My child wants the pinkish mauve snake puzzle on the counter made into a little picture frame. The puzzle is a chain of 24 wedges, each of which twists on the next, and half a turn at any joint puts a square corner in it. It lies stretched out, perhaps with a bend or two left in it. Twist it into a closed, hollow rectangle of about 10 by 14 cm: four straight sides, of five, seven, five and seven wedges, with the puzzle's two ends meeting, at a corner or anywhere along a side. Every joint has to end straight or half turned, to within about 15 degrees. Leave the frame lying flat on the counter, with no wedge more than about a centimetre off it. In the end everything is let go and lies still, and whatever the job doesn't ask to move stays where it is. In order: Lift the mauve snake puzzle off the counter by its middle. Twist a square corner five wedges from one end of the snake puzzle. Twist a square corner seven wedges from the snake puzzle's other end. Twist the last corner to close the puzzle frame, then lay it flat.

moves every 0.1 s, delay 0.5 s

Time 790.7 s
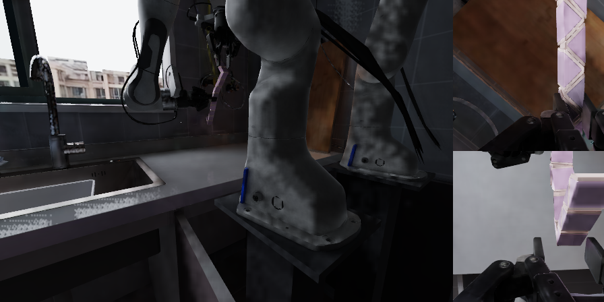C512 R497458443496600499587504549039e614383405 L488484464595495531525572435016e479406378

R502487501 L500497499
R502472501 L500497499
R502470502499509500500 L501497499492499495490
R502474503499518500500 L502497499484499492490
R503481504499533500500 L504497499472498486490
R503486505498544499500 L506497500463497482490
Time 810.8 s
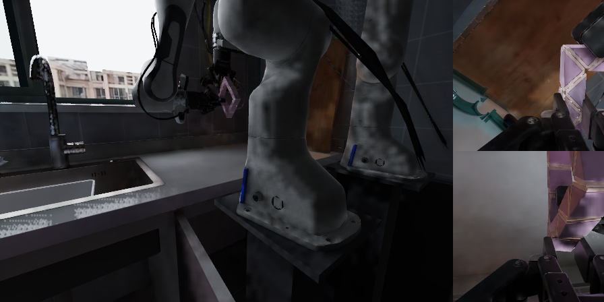C512 R494479466496600501410497456023e602385416 L497490460590500544531428437015e491398377

R499502500
R499502500
R499502500
R499502500499496499490
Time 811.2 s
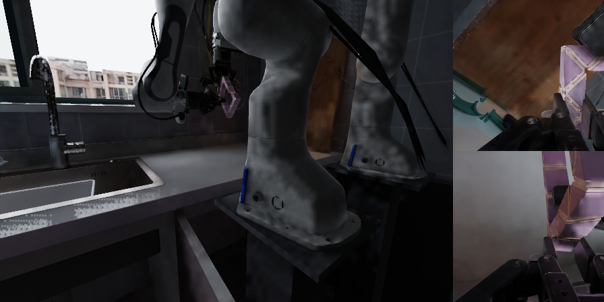C512 R494479466496600501408497460023e602385415 L498490460590500543530428437015e491398377

R499502500499490498490
R499502500499491498490
R499502501499494499490
R499503501499497499490
R499503501498497499490
R499503501498498499490
R499503501498498499490
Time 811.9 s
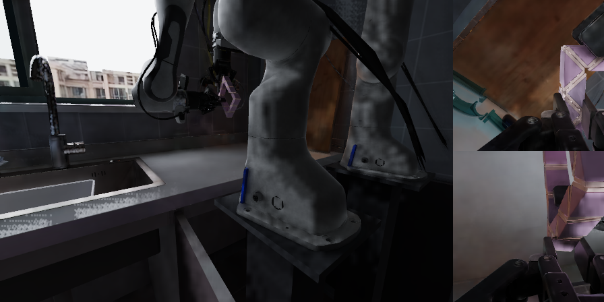C512 R494479466496600501410497457023e603385415 L498490460590500543530428437015e491398377

R499503501
R499503501
R499503500
R499503500
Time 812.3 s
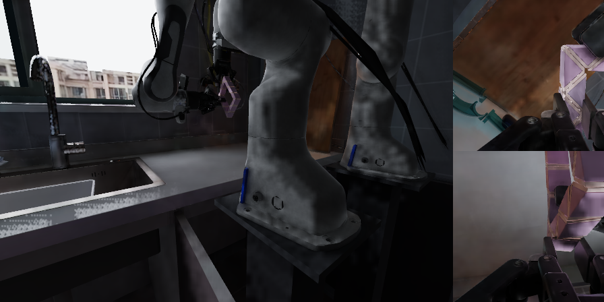C512 R494479466496600501411497455023e603385415 L498490460590500543530428437015e491398377

R499503500498498499521
R499503500498498499521
R499503500498498499521
R499502501498498499513 L496504502
R500501502 L493507502499497501490
R500500502 L492508501498497501490
L492508501498497501490
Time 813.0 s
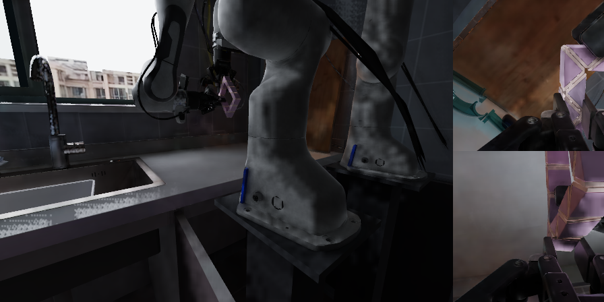C512 R494479466496600501411497455026e602385415 L498489460590499543529428437015e491398377

L492508501498497501490
L492508501498497501490
L492508501498497501490
R499499499 L492508501498497501490
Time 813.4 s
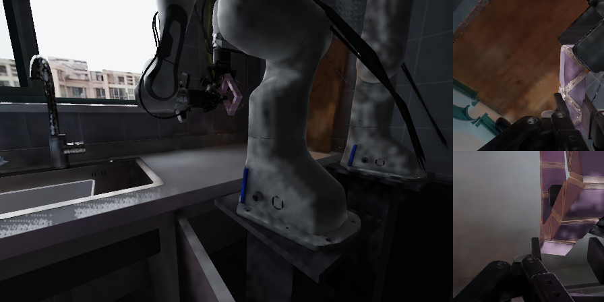C512 R494480466496600501411497454043e602385416 L500487460591498541528429436015e492397377

L494508502
R501484499 L496507502
R502469499 L499505502
R508466502 L500508502500500505490
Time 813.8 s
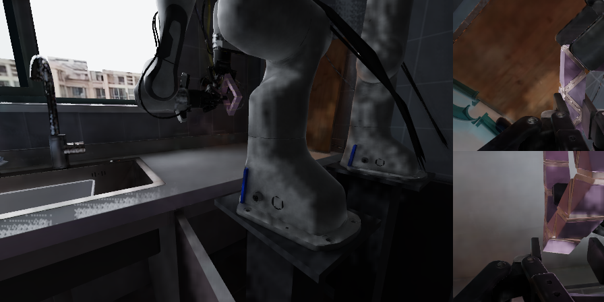C512 R494480466496600501412497453043e602385416 L499488459591498542528429436015e492397377

R514468504 L500512503501500511490
R526471509500501499500 L501517503503501521490
R534472512 L504518502504503529490
R540472515 L506517500504505534490
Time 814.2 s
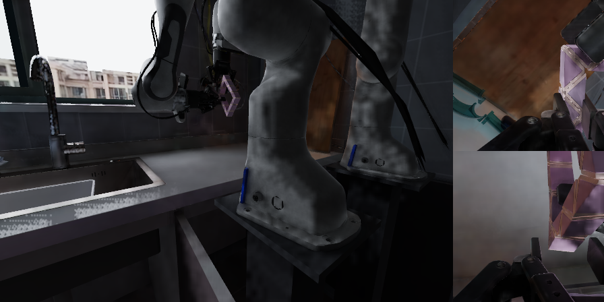C512 R494479467496600500412497453043e602385416 L497489459590500543530429437015e492397376

R542472516500501498500 L507514498505506536490
R543475515 L507513496505508536490
R543478514 L506514494504509536490
R542483513 L506516494504511536490
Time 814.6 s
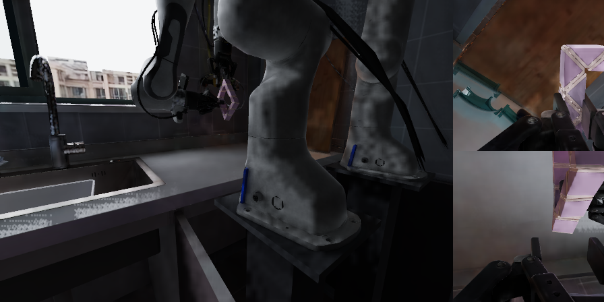C512 R496470469496600500412497453043e604384415 L496493461589509545539433437015e493396376

R542486513500502499500 L505517494503512536490
R543491512 L504517494503513535490
R543494512 L503517494502514535490
R542498511 L503517494501516534490
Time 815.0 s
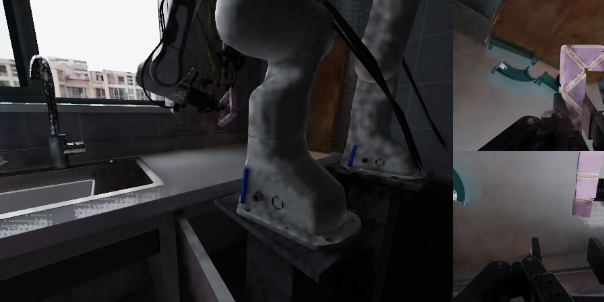C512 R506463475498600500411498454043e609383413 L495498463583537542556451433015e501391371

R542500511 L502517495501517534490
R541503510500501499500 L501517496500518533490
R540504510 L501518496499518533490
R539506510 L500519496497519532490
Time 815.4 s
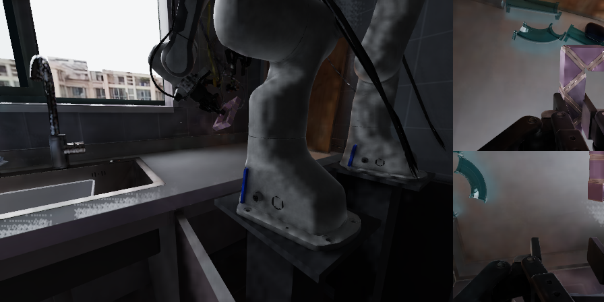C512 R516458481498600500411498455043e613383410 L496503463569563535562474426015e509387365

R537506510501501498500 L500519497496519531490
R533506508 L500520498494519530490
R529506506 L500522500493519530490
R522504503 L500529501492520529490
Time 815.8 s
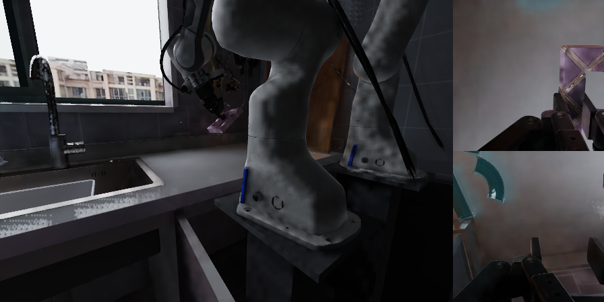C512 R525458486498600500411498455043e617383409 L495509462549583526555494417015e515386362

R517502501 L500536503492520527490
R513501500 L500545505494514518490
R511501499 L501553507497508510490
R511501499 L500553507499504504490
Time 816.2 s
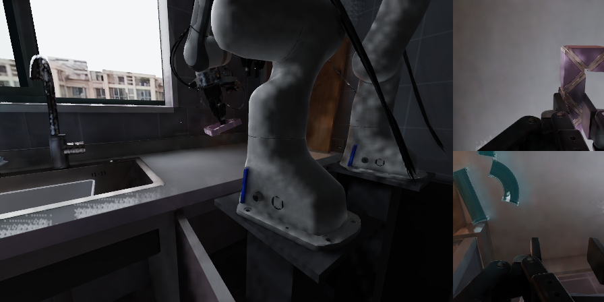C512 R533459490499600499410498456043e619383408 L495515461524596514538503408015e517385363

R509501499 L499552506500503502490
R507501500 L499544505
R506501500 L499537505
R504501500 L499528506
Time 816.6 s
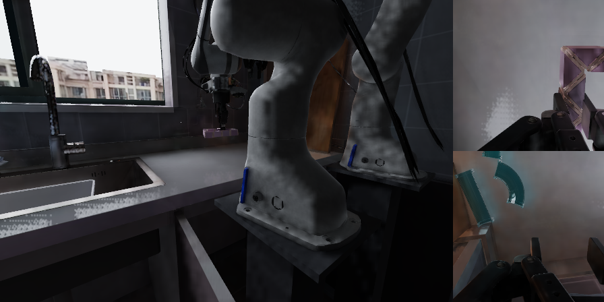C512 R535460491499600499410499456043e620383407 L495523461501600504521503402015e517387368

L500521507
L500515507
L500511508
L500508508
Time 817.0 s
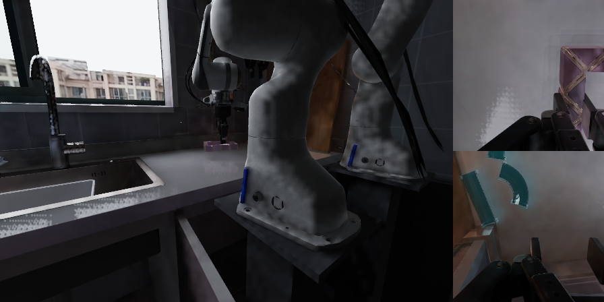C512 R537460491500600499410500456043e620383406 L495537461500600503519503402015e514391378

L500506508
L500504508
L500504508
L501504509
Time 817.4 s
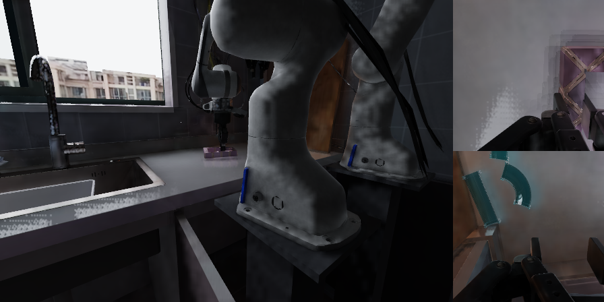C512 R538460491500600500410500456043e621383405 L495543460500600503519503402015e512394382

L501504508
L501504508
L500504508
L500504508
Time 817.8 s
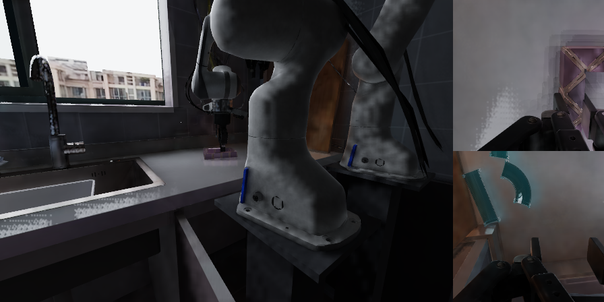C512 R538460491500600501410500456043e621383405 L495544460500600503519503402015e512394383

L500504508
L500504508
L501504508
L501504507
L501503505
L500502503
L500501502
L500501502
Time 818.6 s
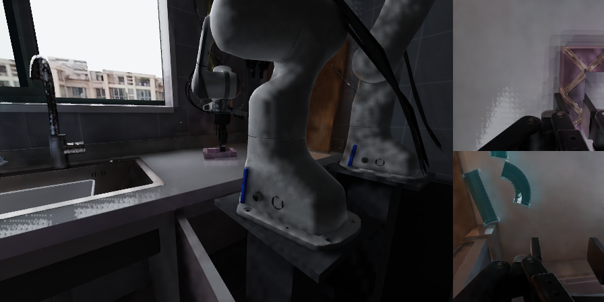C512 R538460491500600501410500456043e622383405 L495544461499600503518503402015e512394383

hold
hold
hold
hold
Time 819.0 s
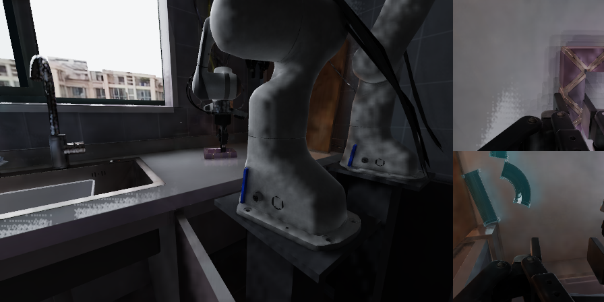C512 R538460491500600501410500456043e622383405 L495545462499600503518503402015e512395384

L500501500500500500525
L500501500500500500525
L500501500500500500525
L500501499500500500515
L500501499499500500506
hold
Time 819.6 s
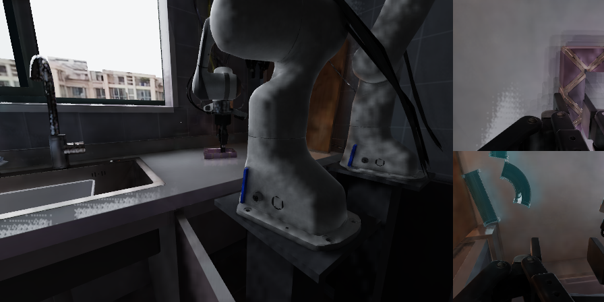C512 R538460491500600501410500456043e622383405 L495545462499600503518504402015e512395384

hold
hold
hold
hold
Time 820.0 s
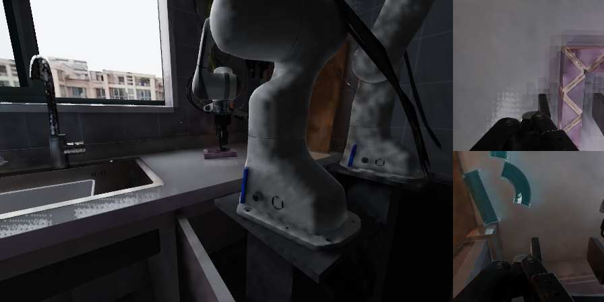C512 R538460491500600501410500456043e622383405 L495545462498600504518504402041e512395384

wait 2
L500486499
L500472498
L500447496500500500520
L500425492500500500520
L500411485501500499516
L501404479501500499507
L502418475
L502434473
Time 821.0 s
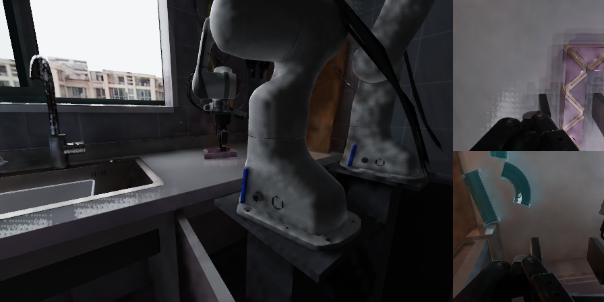C512 R538460491500600501410500456043e622383405 L494542463498600503518503402044e513393381

L504462476
L505483480500502497500
L506497485500502497500
L506502488500502497500
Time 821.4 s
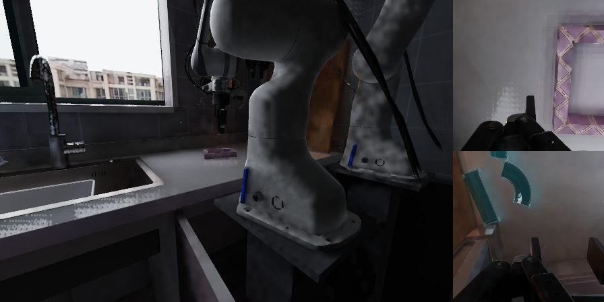C512 R538460491500600501410500456043e622383405 L492517462496600503519503402060e518387367

L505502490500501497500
L505500492500501497500
L505499493501501497500
L504499493501501497500
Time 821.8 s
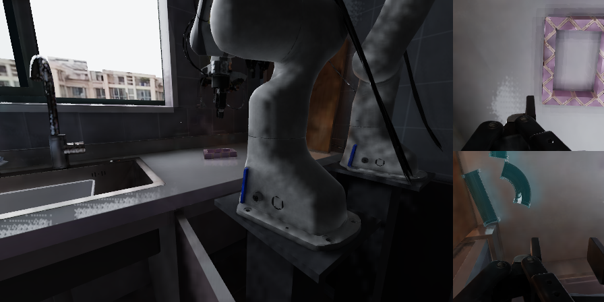C512 R538460491500600501410500456043e622383405 L492507459496600503519504402060e521384356

L504499493501501497500
L504499493
L504499493
L504499493
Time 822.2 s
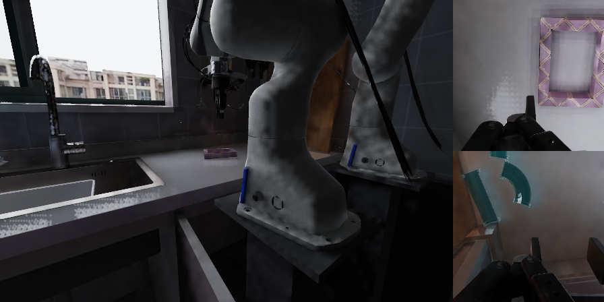C512 R538460491500600501410500456043e622383405 L492507458496600502519503402060e521384356

L504498494
L503498495
L502497497
L502498499
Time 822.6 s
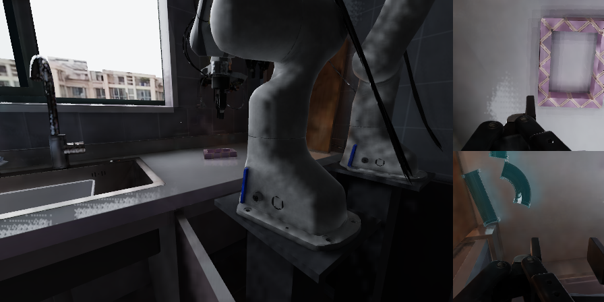C512 R538460491500600501410500456043e622383405 L493508458497600503519503402060e521384356

L502498500
L501499500
hold
hold
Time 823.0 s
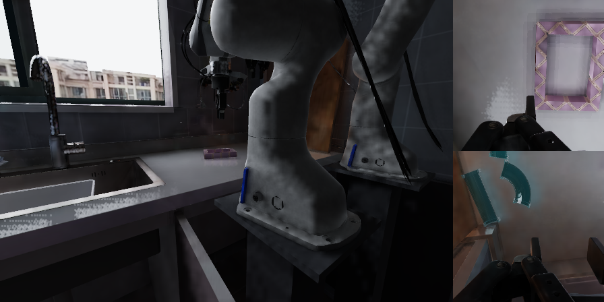C512 R538460491500600501410500456043e622383405 L493508457499600503518503402060e522384355

hold
hold
hold
hold
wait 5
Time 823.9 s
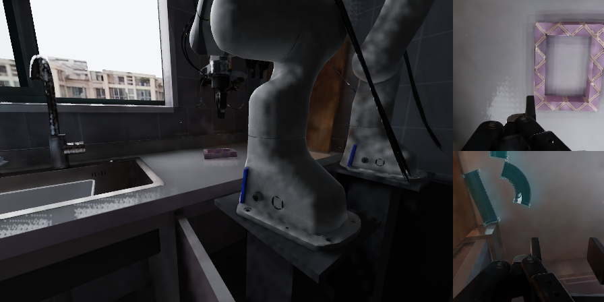C512 R538460491500600501410500456043e622383405 L493507456499600503518503402060e522384354

done
